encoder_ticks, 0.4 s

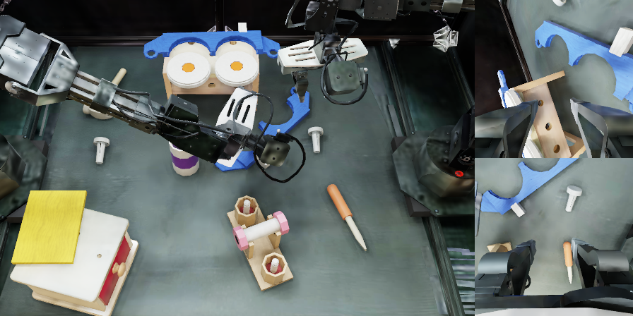R joints -20 -9 19 7 82 -121, 77 -180 197, -12 -1 -99, 20 -98 -1, 41. L joints -8 31 -2 60 65 -11, 99 -47 112, 75 -27 -60, -51 33 -79, 39. Camera -500 -11 857, 55 -3 -84, -2 -100 2
1816,1940,2269,2130,2984,666,41,1952,2402,2024,2736,2783,1920,39

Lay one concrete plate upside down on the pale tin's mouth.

1896,1879,2372,2158,2953,716,42,1934,2417,2065,2848,2834,1800,40
